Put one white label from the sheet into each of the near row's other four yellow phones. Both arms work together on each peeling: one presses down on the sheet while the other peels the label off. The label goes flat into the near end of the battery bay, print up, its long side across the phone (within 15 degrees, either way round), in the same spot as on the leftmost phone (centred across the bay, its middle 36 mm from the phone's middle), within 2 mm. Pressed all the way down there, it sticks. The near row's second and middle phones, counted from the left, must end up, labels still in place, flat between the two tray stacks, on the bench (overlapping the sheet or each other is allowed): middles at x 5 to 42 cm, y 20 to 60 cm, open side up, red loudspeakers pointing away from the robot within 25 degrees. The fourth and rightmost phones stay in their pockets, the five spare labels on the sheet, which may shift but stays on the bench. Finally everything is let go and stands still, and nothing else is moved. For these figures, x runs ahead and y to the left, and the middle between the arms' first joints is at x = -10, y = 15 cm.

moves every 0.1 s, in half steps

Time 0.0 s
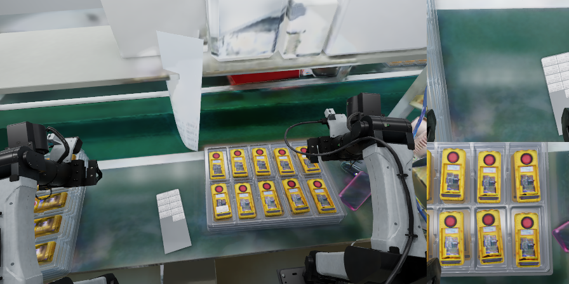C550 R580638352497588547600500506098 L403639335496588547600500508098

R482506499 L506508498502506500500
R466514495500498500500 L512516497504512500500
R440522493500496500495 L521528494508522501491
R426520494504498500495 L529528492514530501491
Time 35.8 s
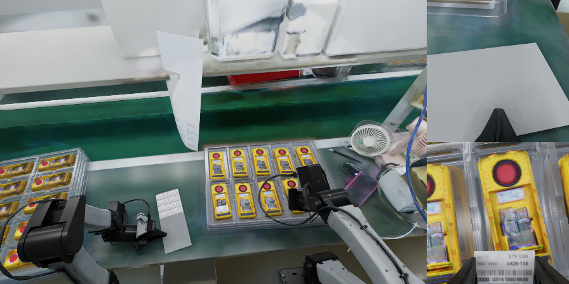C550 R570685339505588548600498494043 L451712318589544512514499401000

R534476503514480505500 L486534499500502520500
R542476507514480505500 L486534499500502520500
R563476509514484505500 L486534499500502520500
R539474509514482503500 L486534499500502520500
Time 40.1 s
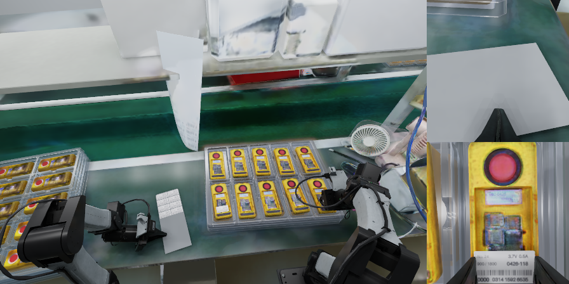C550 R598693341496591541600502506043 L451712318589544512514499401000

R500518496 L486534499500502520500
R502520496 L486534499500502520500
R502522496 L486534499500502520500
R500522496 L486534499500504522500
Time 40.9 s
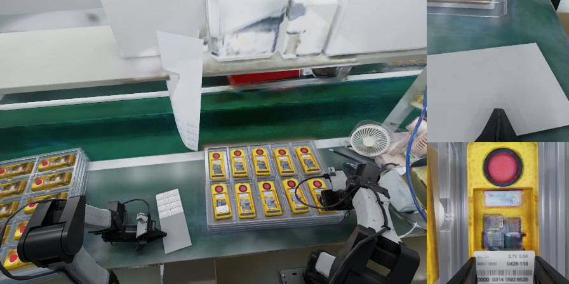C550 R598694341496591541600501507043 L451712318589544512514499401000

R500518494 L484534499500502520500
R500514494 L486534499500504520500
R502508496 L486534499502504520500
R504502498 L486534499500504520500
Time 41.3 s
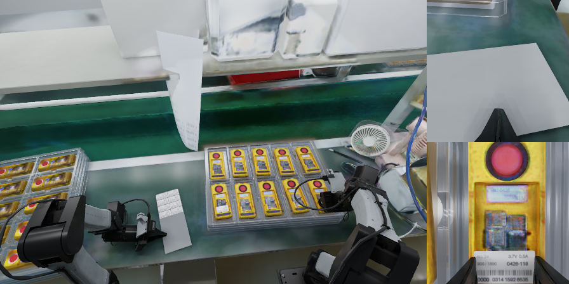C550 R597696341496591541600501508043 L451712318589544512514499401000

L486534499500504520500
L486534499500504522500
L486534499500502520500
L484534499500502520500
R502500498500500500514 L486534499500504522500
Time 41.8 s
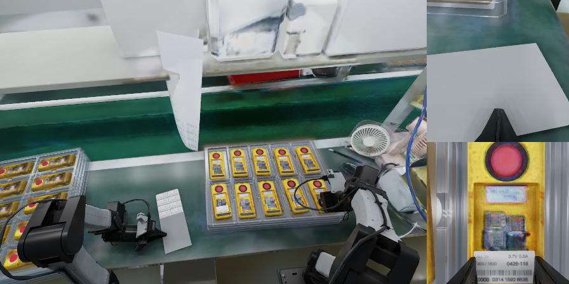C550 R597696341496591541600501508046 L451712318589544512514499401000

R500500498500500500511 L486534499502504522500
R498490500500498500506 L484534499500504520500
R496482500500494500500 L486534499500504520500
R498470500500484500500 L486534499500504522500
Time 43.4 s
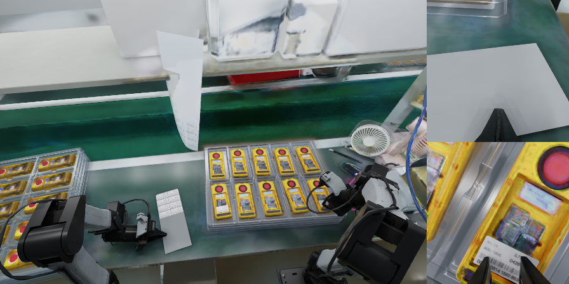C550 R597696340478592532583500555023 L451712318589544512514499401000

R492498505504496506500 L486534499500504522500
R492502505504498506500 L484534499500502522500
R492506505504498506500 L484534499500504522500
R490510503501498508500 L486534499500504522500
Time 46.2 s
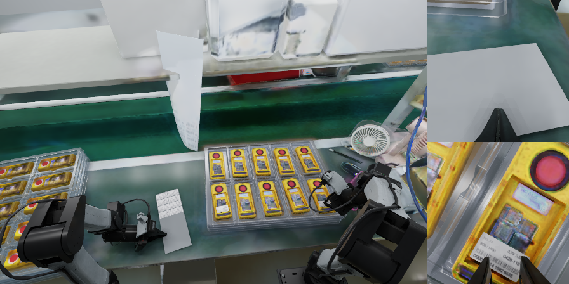C550 R598695340478592533583500556023 L451712318589544512514499401000

R488506503502500506500 L486534499502504522500
R488508503500500506500 L484534499500502522500
R488510503500500506500 L484534499500502522500
R488514501499500508500 L486534499500504522500
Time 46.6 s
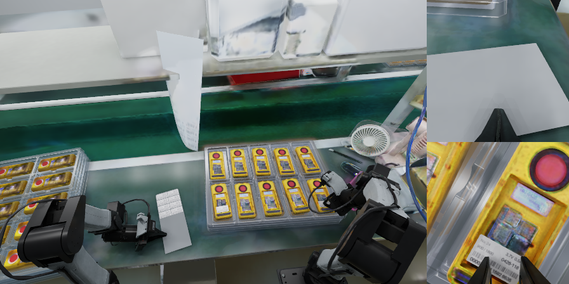C550 R599696341478591534583499556023 L451712318589544512514499401000

R486516501499500508500 L486534499502504522500
R488510501499500508500 L484534499502504522500
R488506501499500508500 L484534499502504522500
R488506501499500508500 L484534499500502522500
R488506501499500508500 L486534499500504522500
R488506501499500508500 L486534499500504522500
R488506501499500508500 L484534499502504522500
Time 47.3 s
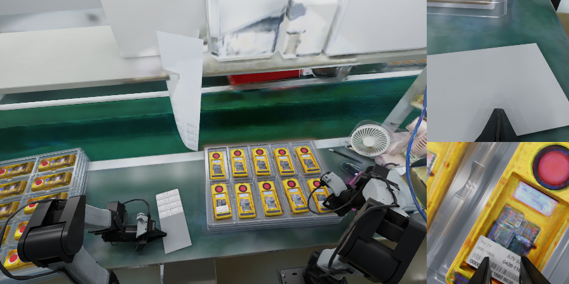C550 R599697341478591534583499556023 L451712318589544512514499401000

R488506501500500506500 L484534499500504522500
R488506501500502506500 L484534499500504522500
R490506499 L486534499500504522500
R490506499 L484534499500504522500
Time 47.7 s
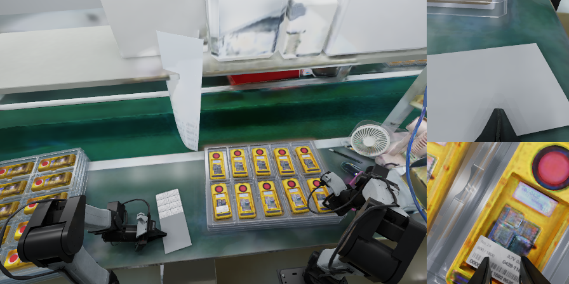C550 R598697341478591535583499556023 L451712318589544512514499401000

R494486498 L484534499500504522500
R500468498 L484534499500504522500
R500458498 L484534499500504522500
R502448502 L484534499500504522500
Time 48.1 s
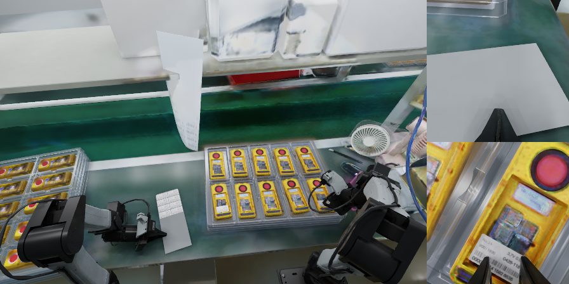C550 R598696341477591534583500556023 L451712318589544512514499401000

R492456501 L484534499500504522500
R484464499 L484534499500502522500
R484474497 L484534499500504522500
R486476499 L484534499500504522500
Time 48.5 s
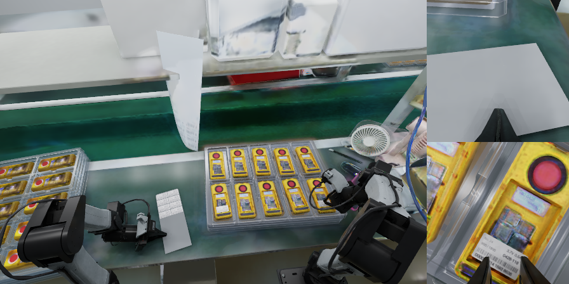C550 R598693341476591533583501556023 L451712318589544512514499401000

R490484501 L486534499500504522500
R492492501 L486534499500504522500
R492500501 L484534499500502522500
R492508501 L484534499500502522500
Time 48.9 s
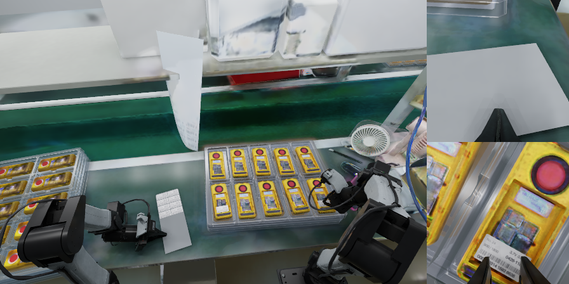C550 R597694341476591533583502555023 L451712318589544512514499401000

R492504501 L484534499500504522500
R496504504 L484534499502504522500
R496504504 L484534499500504522500
R496502504 L484534499500504522500
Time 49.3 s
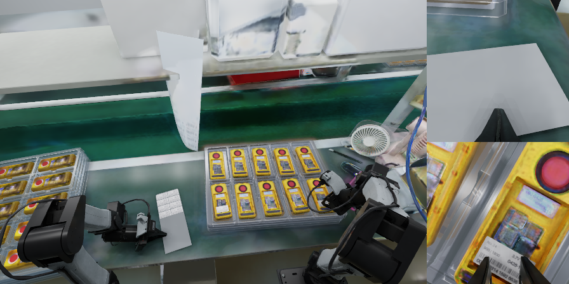C550 R597696341476591534583501555023 L451712318589544512514499401000

R494504502 L484534499500504522500
R496506504 L484534499500504522500
R494508502 L484534499500504522500
R494510502 L484534499500504522500
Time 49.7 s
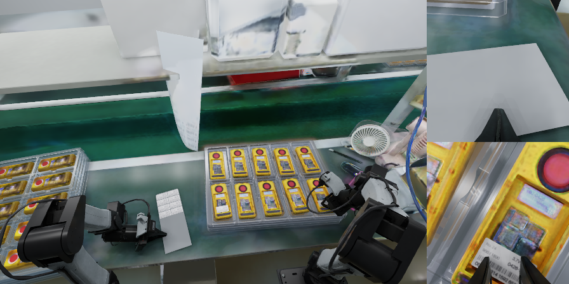C550 R597697341477591534583501555023 L451712318589544512514499401000

R494506502 L484534499500504522500
R494506502 L484534499500502522500
R494506502 L484534499500502522500
R494506500 L484534499500504522500
R494506500 L484534499502504522500
R494506500 L484534499500504522500
R494506500 L486534499500504522500
R494506500 L484534499500502522500
R498486500 L484534499500502522500
R500468498 L484534499500504522500
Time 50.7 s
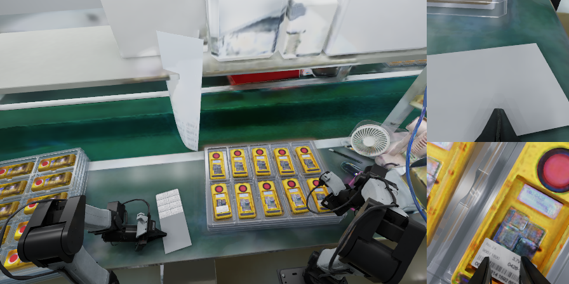C550 R597697341477591535583500555023 L451712318589544512514499401000

R500458500 L484534499502504522500
R500448502 L484534499500504522500
R498454502 L484534499500504522500
R494460500 L484534499500504522500
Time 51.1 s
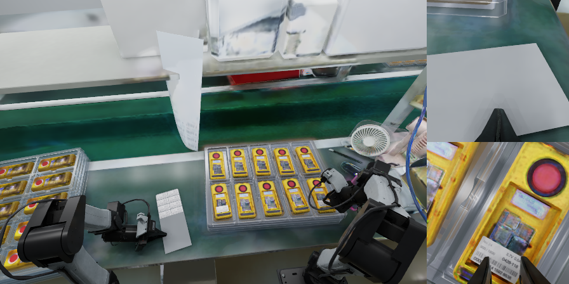C550 R598693342476591534583501555023 L451712318589544512514499401000

R492472497 L484534499500504522500
R492476499 L484534499500504522500
R492484501 L484534499500504522500
R494490504 L484534499500502522500
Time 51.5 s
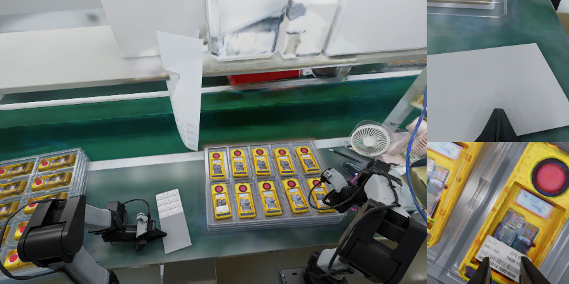C550 R597693341475591533583502555023 L451712318589544512514499401000

R494500502 L484534499500504522500
R496508502 L484534499500504522500
R494506500 L484534499500502522500
R496504502 L484534499500502522500
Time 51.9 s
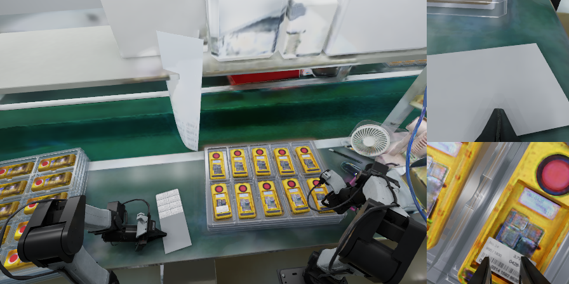C550 R597695341476591533583502555023 L451712318589544512514499401000

R498506504 L486534499500504522500
R496504502 L484534499502504522500
R496506502 L484534499502504522500
R496506502 L484534499500504522500
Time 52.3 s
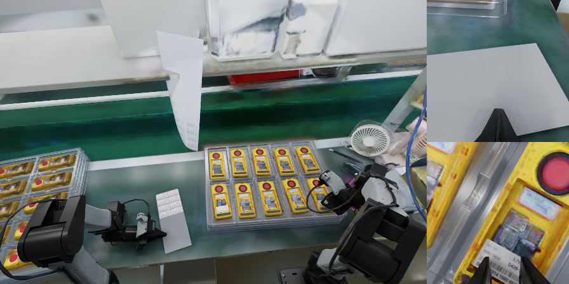C550 R597697341476591534583501555023 L451712318589544512514499401000

R496508502 L484534499500504522500
R496510502 L484534499500502522500
R496508502 L484534499500504522500
R496506502 L484534499500504522500
R496506502 L484534499500502522500
R496506502 L484534499500502522500
R496506502 L486534499500504522500
R496506500 L484534499502504522500
R496506500 L484534499502504522500
R496506502 L484534499500502522500
R496492500 L486534499500504522500
R496476500 L484534499500504522500
R492452499 L484534499500504522500
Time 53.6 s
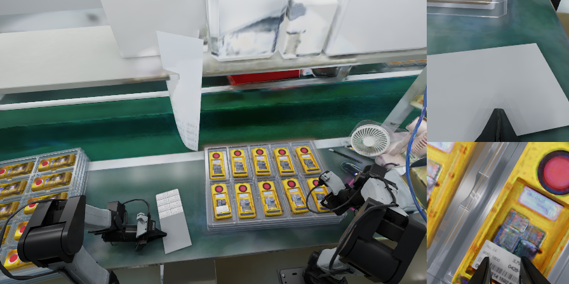C550 R597697341476591534583501555023 L451712318589544512514499401000

R488426499 L484534499500504522500
R462422501 L486534499500504522500
R434428499502504500500 L484534499500504522500
R418446491498508504500 L484534499500502522500
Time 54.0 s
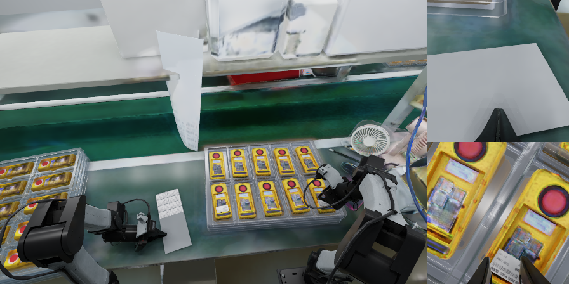C550 R591688344476590536582499558023 L451712318589544512514499401000

R415464487496512504500 L484534499500502522500
R417482485494518504500 L484534499500504522500
R415492485494518504500 L484534499500504522500
R448492492496518502500 L484534499500504522500
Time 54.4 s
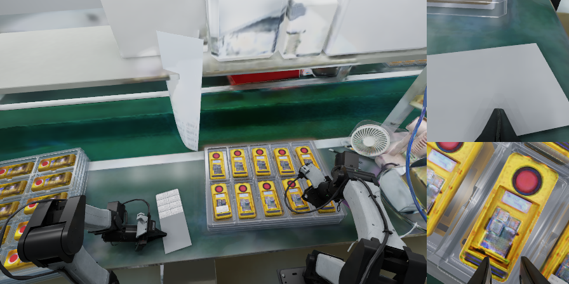C550 R575685342474590534582502558023 L451712318589544512514499401000

R454488500500520500511 L484534499500504522500
R448488504502522498511 L484534499500502522500
R425486504504518498506 L484534499500502522500
R451484506504518498500 L484534499500504522500
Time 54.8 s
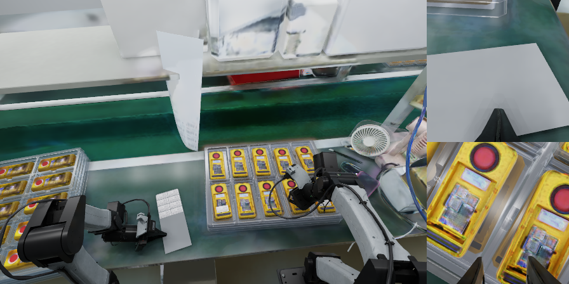C550 R563685341474591533583504556033 L451712318589544512514499401000

R457484511506522498500 L484534499500504522500
R451486512506522498500 L484534499500504522500
R429484510508520499500 L484534499500502522500
R453482512508520499500 L484534499500502522500
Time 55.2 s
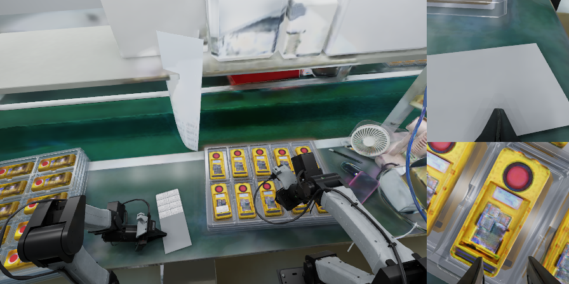C550 R552685340475591533584503554033 L451712318589544512514499401000

R457482517508522501507 L484534499500504522500
R448482518508524501507 L484534499500504522500
R428480520510520499500 L484534499500504522500
R446474522512518501500 L484534499500502522500
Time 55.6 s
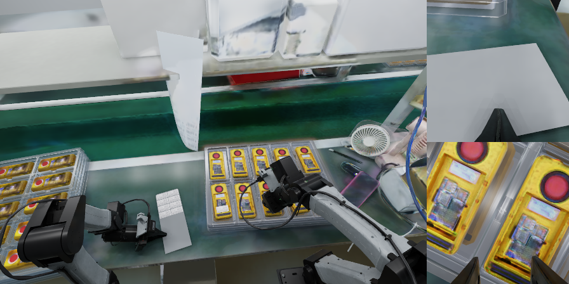C550 R543687338477592531586504551040 L451712318589544512514499401000

R447466532516522503505 L484534499500502522500
R439460535518522503505 L486534499500504522500
R419462534518520503500 L484534499502504522500
R439464531516518505500 L484534499502504522500
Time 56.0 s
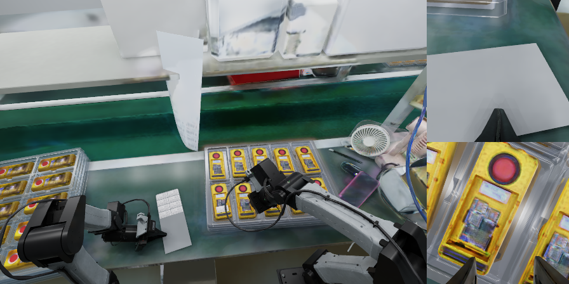C550 R531687338480592533588502548044 L451712318589544512514499401000

R443462532516520505500 L484534499500502522500
R435462531516520505500 L484534499500502522500
R413462529516518505500 L484534499500504522500
R436464527516516505500 L484534499502504522500
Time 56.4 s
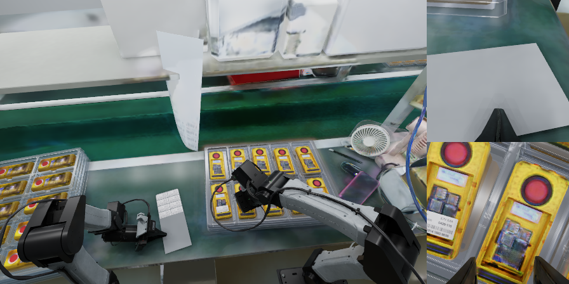C550 R521686339481592535590501545044 L451712318589544512514499401000

R437464529515518507507 L484534499500504522500
R433462529515518507508 L484534499500502522500
R414462527516516505500 L484534499500502522500
R434466523516514505500 L484534499500504522500
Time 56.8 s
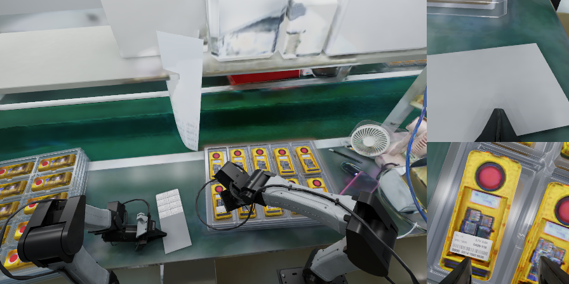C550 R511686340482591537591501542051 L451712318589544512514499401000

R436466523514516505500 L484534499502504522500
R434466523514518505500 L484534499500504522500
R416466523514516505500 L484534499500504522500
R440470517512514503500 L484534499500502522500
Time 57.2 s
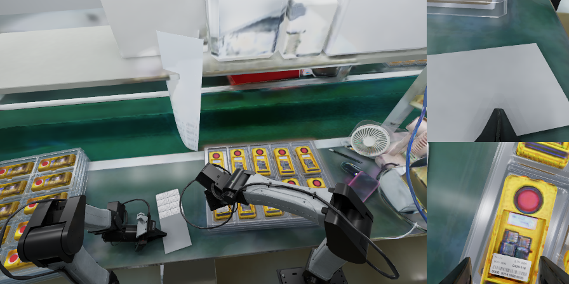C550 R497685341482590539592502538051 L451712318589544512514499401000

R445476516512514501507 L484534499500504522500
R440478517512516501507 L484534499500504522500
R420478518512514501500 L484534499500502522500
R443480513510512501500 L484534499500502522500
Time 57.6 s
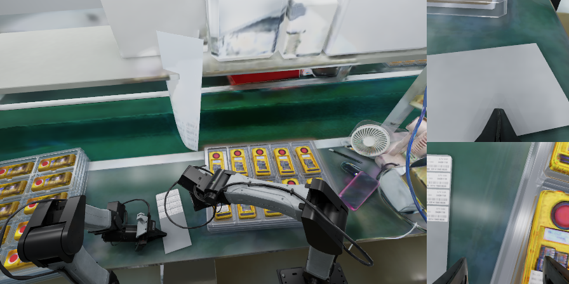C550 R485685342482589541593502536057 L451712318589544512514499401000

R449492514510512501500 L484534499500504522500
R451504514510512499500 L484534499502504522500
R430514516510510499500 L484534499500504522500
R447506514510508499500 L484534499500502522500
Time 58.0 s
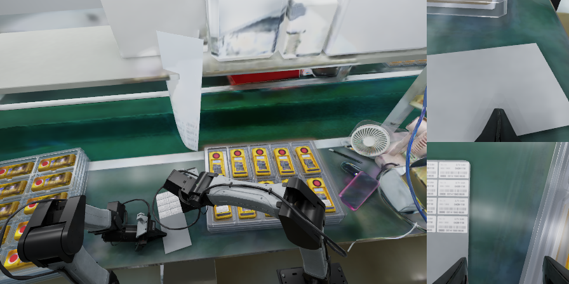C550 R476690342484590541594501534057 L451712318589544512514499401000

R449508512510506501500 L484534499500502522500
R447510516510508503500 L484534499500504522500
R430518518510508503500 L484534499502504522500
R447514516510506503500 L484534499500504522500
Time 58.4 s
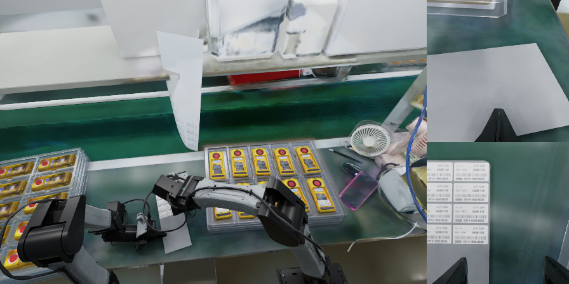C550 R468696342485590541594501533057 L451712318589544512514499401000

R459518511508506501500 L484534499500502522500
R467516511506506500500 L484534499500502522500
R463512515506506502500 L484534499500504522500
R469516512504504500500 L484534499502504522500
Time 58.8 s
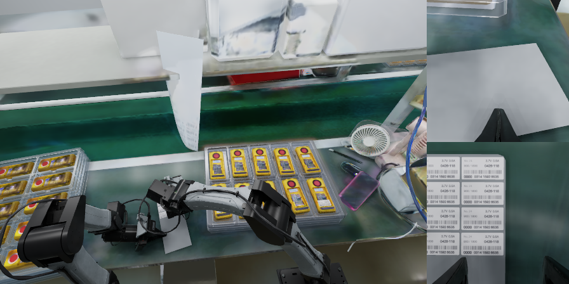C550 R463702342487591540595500532057 L451712318589544512514499401000

R477514508 L484534499500504522500
R479508506502504502500 L484534499500504522500
R479500506 L484534499500502522500
R477496506 L484534499500502522500
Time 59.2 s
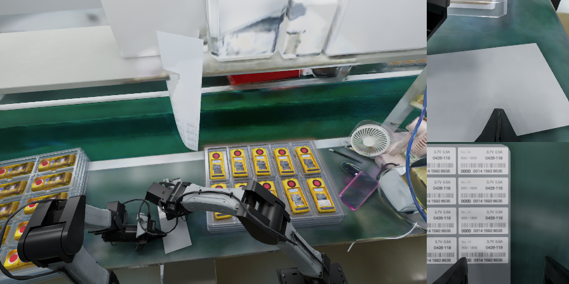C550 R462706342488592538595499531057 L451712318589544512514499401000

R480496504504502504500 L484534499500504522500
R478498504502502504500 L484534499500504522500
R478496504 L484534499500504522500
R478498504 L484534499500502522500
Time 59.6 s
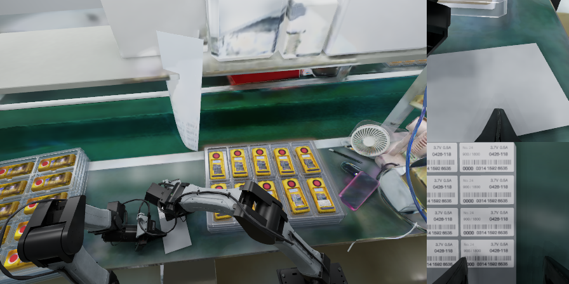C550 R462708342488592537595499531057 L451712318589544512514499401000

R480498504504502502500 L484534499500502522500
R480494504 L484534499500504522500
R482490505 L484534499500504522500
R486486505 L484534499500504522500
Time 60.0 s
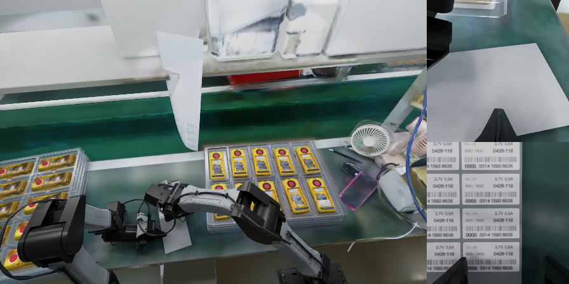C550 R461710342489592537595499531057 L451712318589544512514499401000

R488484505504502504500 L484534499500502522500
R488486505 L484534499500502522500
R488486505 L484534499500504522500
R490486505 L484534499500504522500
R494492504 L484534499500504522500
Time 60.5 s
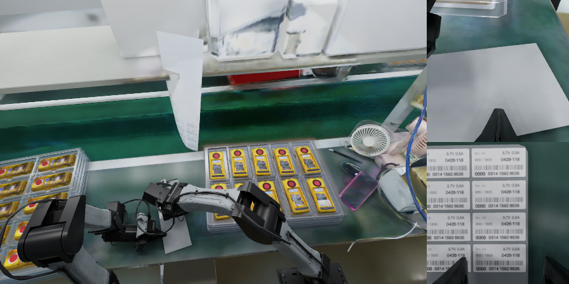C550 R459708342487592537595501531057 L451712318589544512514499401000

L484534499500502522500
R504504502 L484534499500502522500
R506502502 L484534499500504522500
R506500504 L484534499502504522500
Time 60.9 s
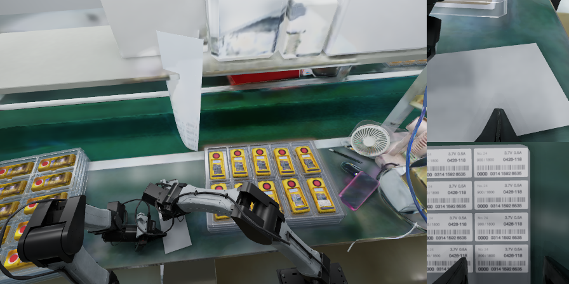C550 R459708342487592538595501531057 L451712318589544512514499401000

R504498502 L484534499500504522500
L484534499500502522500
L484534499500502522500
L484534499500502522500
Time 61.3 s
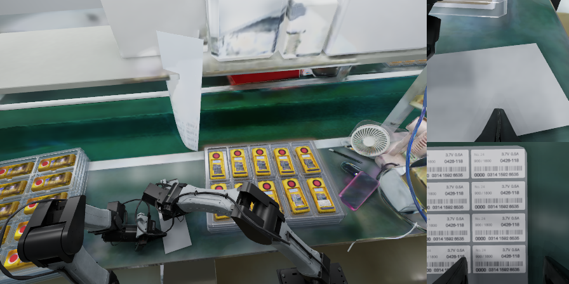C550 R459708342487592538595500531057 L451712318589544512514499401000

L484534499502504522500
R496504498 L484534499500504522500
R492510497 L484534499500504522500
R492510497 L484534499500502522500
R492514497 L484534499500502522500
R494514498 L484534499500504522500
R494512500 L484534499502504522500
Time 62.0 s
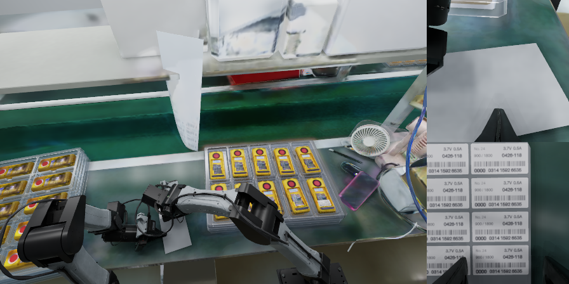C550 R459710342488592538595500531057 L451712318589544512514499401000

R494514500 L486534499500504522500
R494518502 L484534499500502522500
R496524500 L484534499500502522500
R496522500 L484534499500504522500
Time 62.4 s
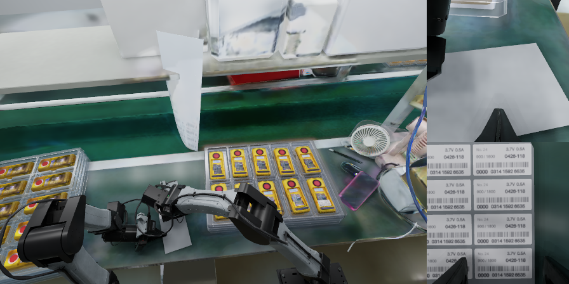C550 R458710342487592538595500531057 L451712318589544512514499401000

R500520498 L484534499502504522500
R500518498 L484534499500504522500
R502516498 L484534499500502522500
R502516498 L484534499500502522500
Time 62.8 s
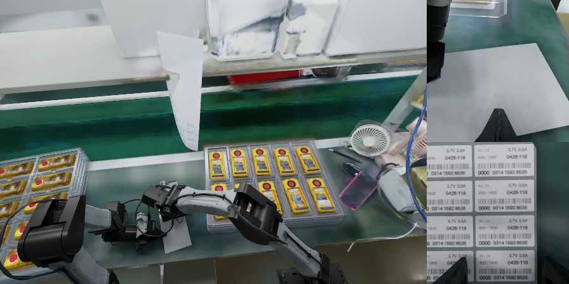C550 R458711342487591538595501531057 L451712318589544512514499401000

R502516498 L484534499500504522500
R502514498 L484534499500504522500
R502512498 L484534499500504522500
R502512498 L484534499500502522500
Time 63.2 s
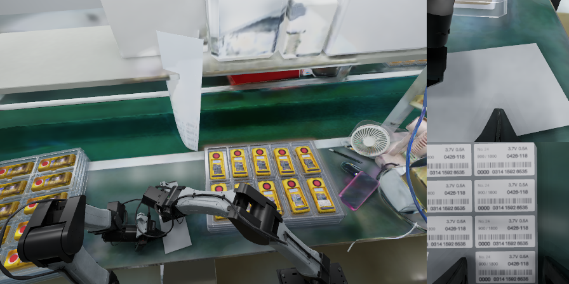C550 R458711342487591539595500531057 L451712318589544512514499401000

R504512498498500498494 L484534499500502522500
R506512498498500500494 L484534499500504522500
R508512499498500498490 L484534499500504522500
R512510501498500498494 L484534499500504522500
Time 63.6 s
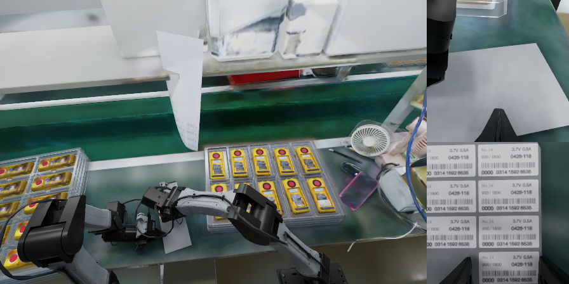C550 R457711342486591540595501530049 L451712318589544512514499401000

R512510501496500496489 L484534499500502522500
R510510499496500498491 L484534499500502522500
R508510499496500498494 L484534499500504522500
R506510496 L484534499500504522500
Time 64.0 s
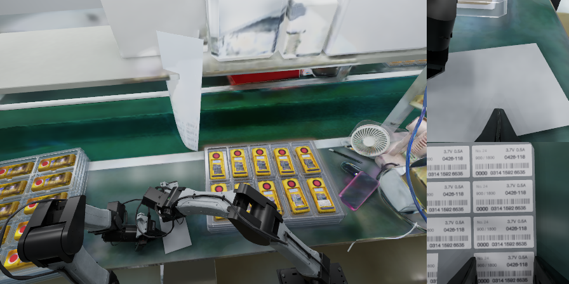C550 R458711342487591541595500530043 L451712318589544512514499401000

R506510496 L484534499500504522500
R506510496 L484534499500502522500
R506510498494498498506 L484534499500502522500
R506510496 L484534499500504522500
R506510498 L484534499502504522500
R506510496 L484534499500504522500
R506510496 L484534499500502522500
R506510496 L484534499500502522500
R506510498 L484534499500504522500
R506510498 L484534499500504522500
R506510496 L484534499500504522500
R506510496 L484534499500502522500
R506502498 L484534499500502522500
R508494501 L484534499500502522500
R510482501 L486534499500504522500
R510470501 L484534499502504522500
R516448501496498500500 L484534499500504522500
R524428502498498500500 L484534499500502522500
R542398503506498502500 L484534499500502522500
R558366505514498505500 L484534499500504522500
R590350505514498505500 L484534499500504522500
